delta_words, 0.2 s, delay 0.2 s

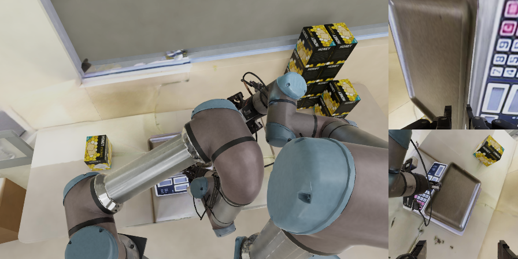R 145 810 533, -38 90 23, -53 -42 74, 88. L -44 1178 486, -63 62 46, 14 68 -72, 20. Camera 1322, 0 85 52, 100 0 0

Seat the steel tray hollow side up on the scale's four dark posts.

R close 1 L left 4 up 9 away 24 tipaway 1 cw 6 tipright 6 open 1
